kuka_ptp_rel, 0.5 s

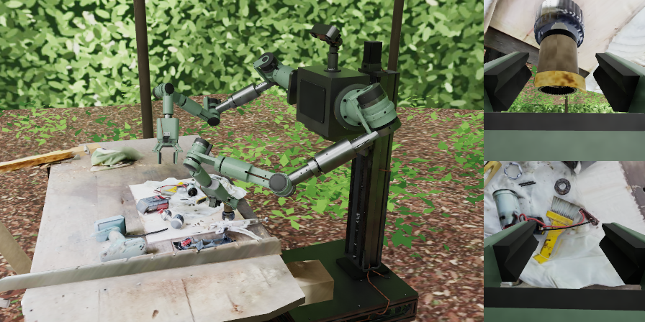R joints 136 -56 -87 -77 62 110 -47, 545 -361 135, 15 41 -90, 93 -37 -1, 57. L joints 28 100 -62 -47 -73 100 -92, 393 11 65, -52 -44 -73, 65 -76 0, 57. Camera 943 1676 888, -32 -88 -34, -94 35 0

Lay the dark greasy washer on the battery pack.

R: PTP_REL {A1 18.45, A2 -17.38, A3 -19.15, A4 18.14, A5 -21.89, A6 3.85, A7 17.94}
R: GRIP(46.1)
L: PTP_REL {A1 -0.91, A2 -6.00, A3 -2.41, A4 -10.49, A5 -1.55, A6 5.13, A7 -9.28}
L: GRIP(57.5)
